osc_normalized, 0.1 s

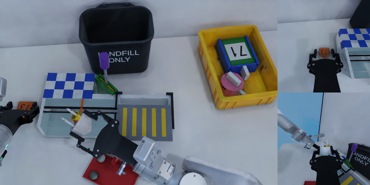R 473 86 157, 47 84 27, 84 -52 17, 46. L 593 277 35, 82 -4 -57, -5 -100 0, 60. Camera 203 -19 744, 51 -2 -86, -4 -100 0

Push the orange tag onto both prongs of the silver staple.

[0.000, 0.000, 0.000, 0.000, 0.000, 0.000, 1.00, 0.011, 0.001, -0.013, 0.000, 0.000, 0.000, -0.75]
